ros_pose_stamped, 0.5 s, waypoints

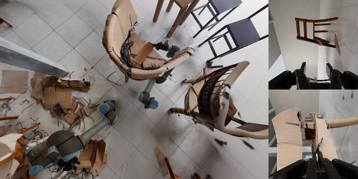R 739 -362 439, 23 97 1, 0 1 -100, 9. L -542 569 464, -41 -91 0, 1 -1 -100, 50. Camera 118 -27 1323, 9 -5 -99, -7 -100 4
right_pose: {position: {x: 0.7390, y: -0.3620, z: 0.4387}, orientation: {x: -0.700, y: 0.082, z: -0.080, w: 0.705}}
right_gripper: {position: 0.0088}
left_pose: {position: {x: -0.5424, y: 0.5689, z: 0.4636}, orientation: {x: -0.152, y: -0.691, z: 0.693, w: 0.141}}
left_gripper: {position: 0.0500}

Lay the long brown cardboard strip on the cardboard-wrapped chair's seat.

right_pose: {position: {x: 0.7388, y: -0.3621, z: 0.4380}, orientation: {x: -0.701, y: 0.079, z: -0.079, w: 0.704}}
right_gripper: {position: 0.0485}
left_pose: {position: {x: -0.5424, y: 0.5685, z: 0.4631}, orientation: {x: -0.152, y: -0.691, z: 0.693, w: 0.141}}
left_gripper: {position: 0.0496}
